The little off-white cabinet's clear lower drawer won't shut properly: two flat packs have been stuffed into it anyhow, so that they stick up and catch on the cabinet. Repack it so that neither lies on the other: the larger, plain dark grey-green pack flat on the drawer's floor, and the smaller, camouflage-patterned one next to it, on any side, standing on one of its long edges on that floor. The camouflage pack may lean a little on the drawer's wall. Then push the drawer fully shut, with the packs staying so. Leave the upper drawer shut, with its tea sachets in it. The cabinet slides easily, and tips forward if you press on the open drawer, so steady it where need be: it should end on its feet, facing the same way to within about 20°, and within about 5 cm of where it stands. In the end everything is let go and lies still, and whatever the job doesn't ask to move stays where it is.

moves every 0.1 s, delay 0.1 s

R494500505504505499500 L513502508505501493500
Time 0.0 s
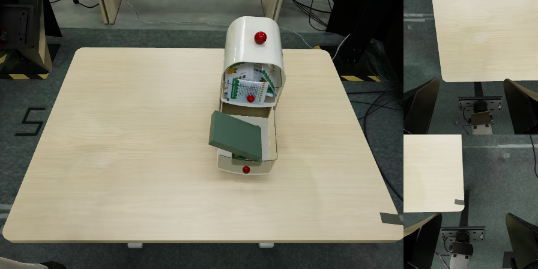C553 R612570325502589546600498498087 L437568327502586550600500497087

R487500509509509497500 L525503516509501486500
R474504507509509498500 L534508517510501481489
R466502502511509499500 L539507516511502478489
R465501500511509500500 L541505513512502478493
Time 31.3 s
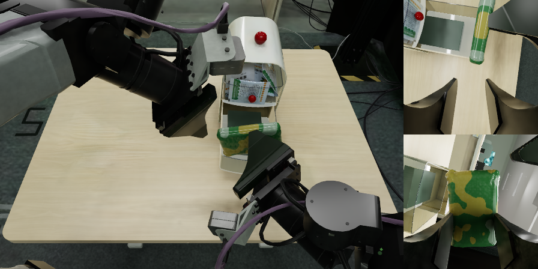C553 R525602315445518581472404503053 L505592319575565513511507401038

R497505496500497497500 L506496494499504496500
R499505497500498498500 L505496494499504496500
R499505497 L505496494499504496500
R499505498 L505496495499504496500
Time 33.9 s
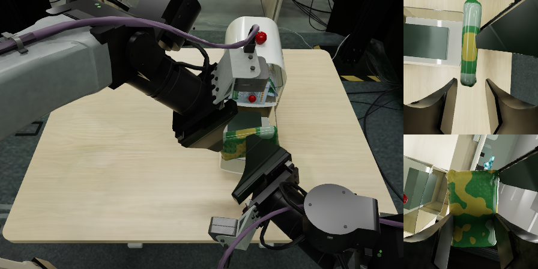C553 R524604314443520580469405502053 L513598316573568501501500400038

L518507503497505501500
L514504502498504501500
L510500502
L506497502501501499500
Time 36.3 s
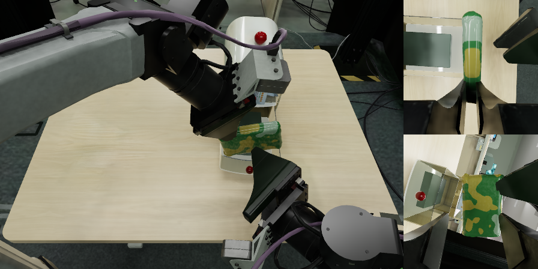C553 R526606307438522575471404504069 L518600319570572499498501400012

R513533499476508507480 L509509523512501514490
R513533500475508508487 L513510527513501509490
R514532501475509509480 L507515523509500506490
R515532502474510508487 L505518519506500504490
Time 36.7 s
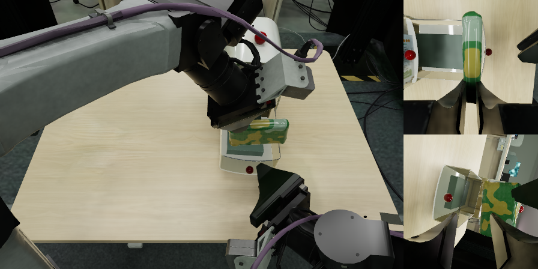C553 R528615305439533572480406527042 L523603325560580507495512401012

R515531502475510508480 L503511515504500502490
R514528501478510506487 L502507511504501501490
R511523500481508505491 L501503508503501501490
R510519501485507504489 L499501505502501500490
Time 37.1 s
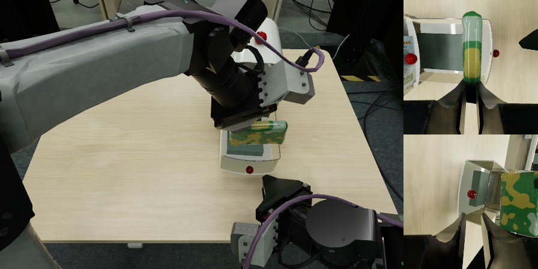C553 R532623306443543569491412547020 L524607327558581508495513401012

R510516502487507503490 L498502503501500500490
R510515503489507502494 L497502501500500501490
R509514502491506500500 L497502499
R507508502494505500500 L497502500
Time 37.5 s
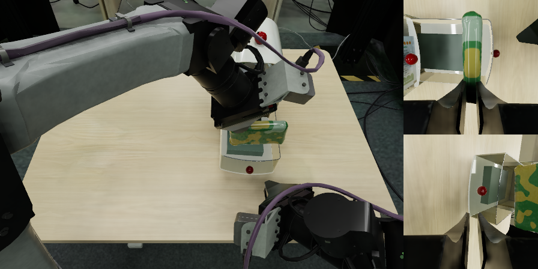C553 R534626306444548568498417556011 L524607327558581508495513401012

R505503502497504500500 L496502500
R503499503499503501500 L496502500
R503499504499503500500 L496502500
R503499504499503500500 L497502499
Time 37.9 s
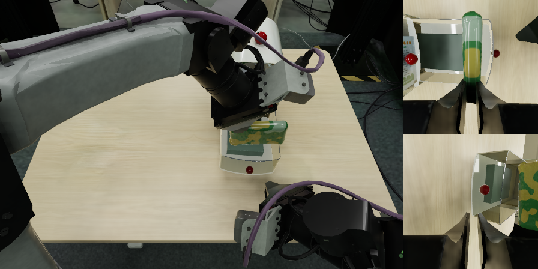C553 R534627306444548568499418558011 L524607327558581508495513401012

R503499503499503500500 L496502500
R503499503499503500500 L497502500
R503499503499503500500 L497502500
R503499504499503500500 L497502499
R503499503499503500500 L497502500
R503499503 L497502500
R503499503 L497502500
R503499503 L497502500
R503499503 L497502500
R503499503 L497502499
R503499503 L497502499
R502499503 L497502499
R501498502 L497502499
R500497502 L497502499
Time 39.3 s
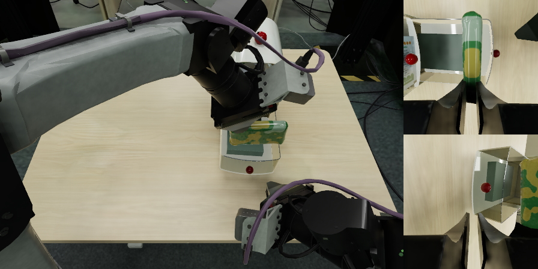C553 R535628307445549568500419559011 L524607327558581508495513401012

R499496502 L498502499
R499495502 L498502498
R499495502 L498502498
R499495502 L497502499
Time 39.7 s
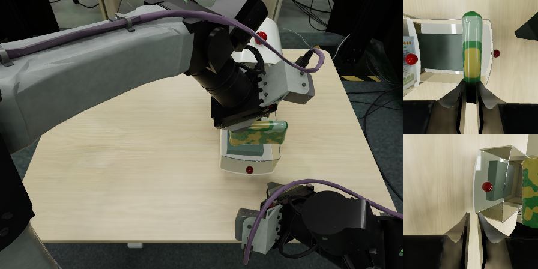C553 R535628307446550568500419559011 L524607327558581508495513401012

R498495502 L497502499
R498495502 L497502499
R498495502 L498502498
R498495502 L498502499
R498495502 L498502498
R498495502 L497502499
R499496502 L497502499
R501498501 L497502499
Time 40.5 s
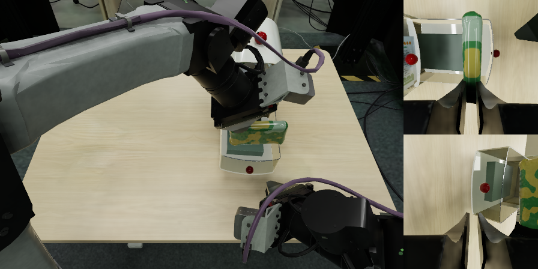C553 R534627307446549568500419559011 L524607327558581508494513401012

L498502498
L498502498
L495508501498499502490
L491514503496497503490
L492521504495498504490
L494528504494498505490
L497533503493499506490
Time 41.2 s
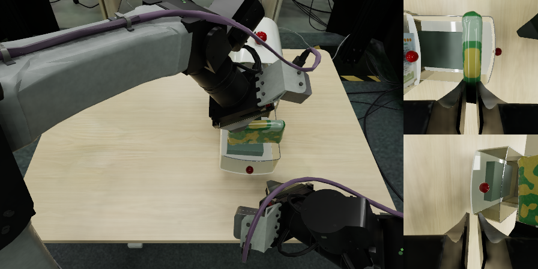C553 R535627307446549568500419559011 L523608328557582508496512401012

L499533503493499506490
L500530504493499505490
L500528504494499505490
L501523505495499504490
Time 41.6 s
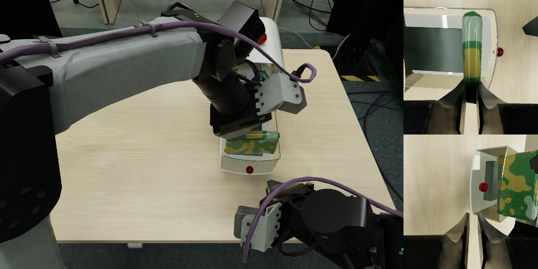C553 R535627307446549569501419559011 L523617328552585502495505400012

L501519505496499503490
L501515506497499502490
L502513506497499502490
L502509506
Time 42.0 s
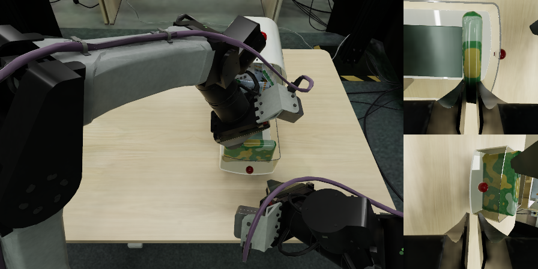C553 R535627307446549569501419559011 L522623328549587498495500400012

L502505507
L502501505
L502499503
L502499503500500500516
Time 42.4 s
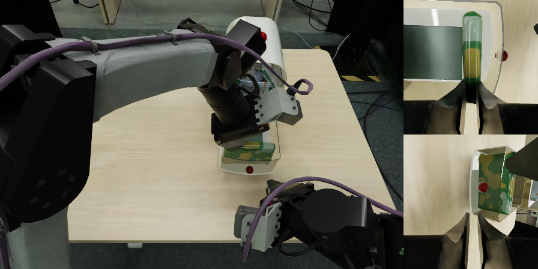C553 R535627307446549569501419559011 L523625328548588497495499400012

L502499503500500500516
L502499503500500500514
L502499503
L502499503
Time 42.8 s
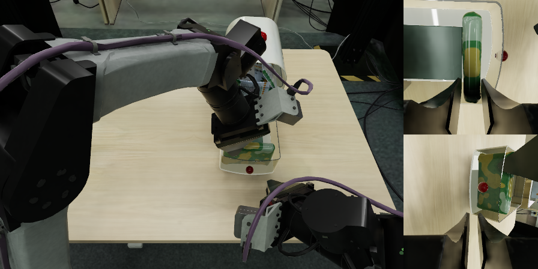C553 R535627307446549569501419559011 L523625328548588497495499400026

L501500502
L500502501
L499495500501500499500
L499486500503500498500
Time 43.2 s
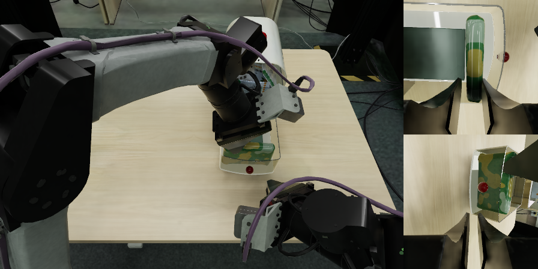C553 R535627307446549569501419559011 L523623329549587498495500400026

L498479500504499497500
L497473500506499495500
L493462501508498494500
L490457501509497493500
L487461501508497493507
L486468500507497495507
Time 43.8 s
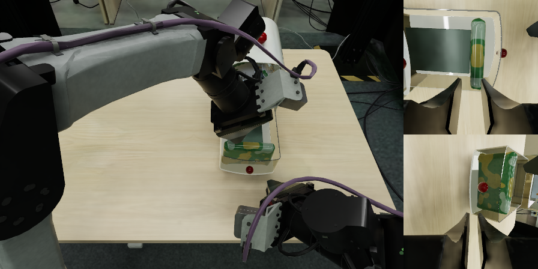C553 R535627307446549569501419559011 L523613330554584505496508400027

L490482498503498497505
L495493496
L496499496
L496500496
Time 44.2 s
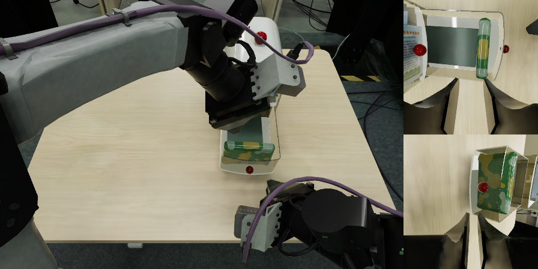C553 R535627307446549569501419559011 L521607331557582510498513401033

L496500496
L496500495
L496500495
L496500496
L496500495
L496500496
L496500496
L496500496
L496500496
L496500495
L496500496
L497498497
L497497497
L497497497
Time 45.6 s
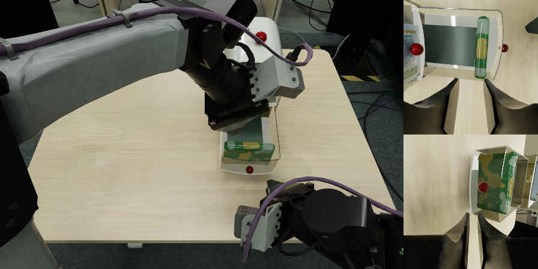C553 R535627307446549569501419559011 L521608330557582509498513401033

L497497498
L498496498
L498496498
L498496498
L498496498
L498496498
L498497498
L498497498
L498497498
R493499508500498502500 L488492493
R486498517500497504500 L477488488500498499500
R485500521499497504495 L466483483
R482502521499496503495 L461481481500499498500
R481498516500495504500 L467485483
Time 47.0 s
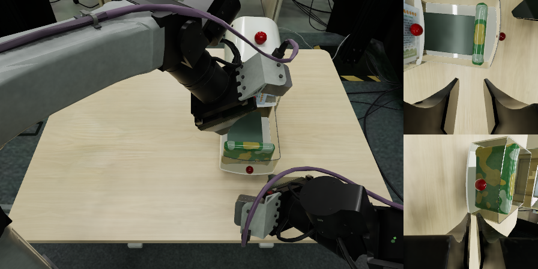C553 R536629312449550569502420560005 L514604329557581513502514401033

R481495515500495504496 L466490484497503498512
R482494514500495504500 L465492486496505499512
R483494513500495504500 L465494486495506499507
R483495513500495504500 L464493486495507499512
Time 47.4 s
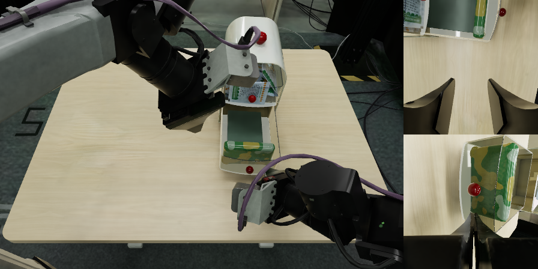C553 R536629317449551569502420560000 L501599327557581515504516401044

R483494514500494504500 L464493486495508499511
R483493515500495504500 L467492487496508498507
R484492521501495504500 L467489490497507498510
R485493526502495504500 L467485494498507497510
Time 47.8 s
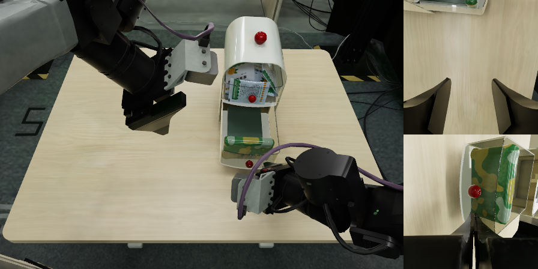C553 R535630321448552568502421562000 L487599327556582512502512401057

R486494524502495503500 L476485495499506496507
R486494527502495503500 L482489496498505496505
R486493530502495503500 L487494496497505497505
R487493536502495504500 L494495496497504497500
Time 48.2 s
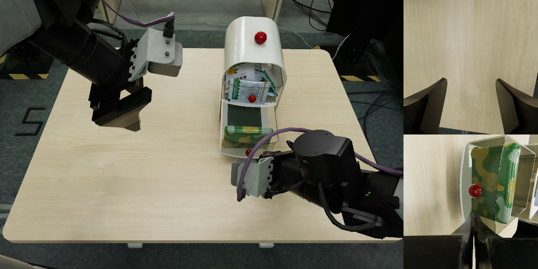C553 R536630329448552568502422562000 L477596328556582512501514401067

R488494537502495504500 L498497497497503497500
R489495537502496503500 L504500498497503498500
R489495536502496502500 L504500501499502498500
R489496530502496502500 L504500501
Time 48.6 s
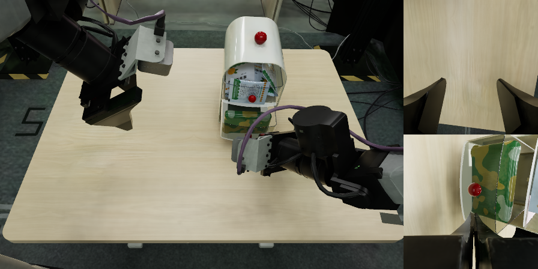C553 R537630340449553568503422563000 L475595328556582512500515401069

R489498523501495501500 L504500501
R489502517500495501500 L504500501
R490504516499495500500 L504500501
R491505516498495500500 L504500501
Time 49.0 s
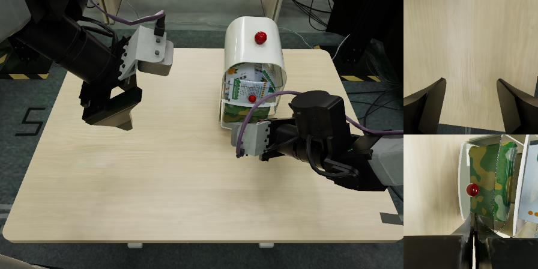C553 R538629347449552569504421562000 L475595328556582512500515401069

R492504516498496500500 L504500501
R492504512499496500500 L504500501
R492503509500496500500 L503499500
R492500506501497501500 L502498500
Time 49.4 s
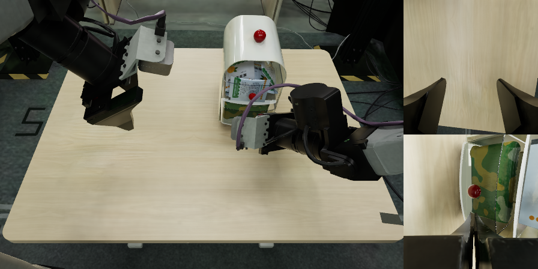C553 R538630350449553568503423563000 L475595328557581511499514401069

R492497506502499502500 L502498500
R492497506 L502498500
R492497506
R494498492501499501500
R497498477500501499500
R505493466500500500524
R511488459500498501524
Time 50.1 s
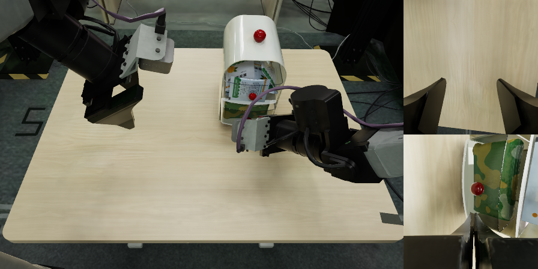C553 R539630347450554568502422563002 L476595329558581511499515401069

R517486460500497502519
R520486465500497502533
R519489468499496502532
R516492472499496502519
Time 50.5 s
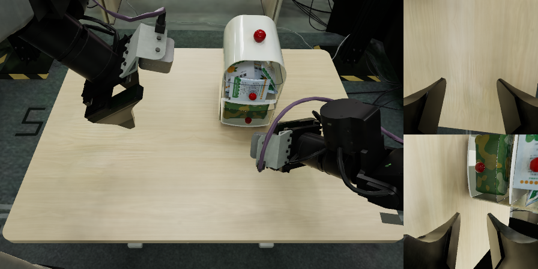C553 R545623337448550569503420560045 L476594329558581511499515401069

R513495476498496502500
R506502482497495500500
R504503486497496500515
R504503488498496500515
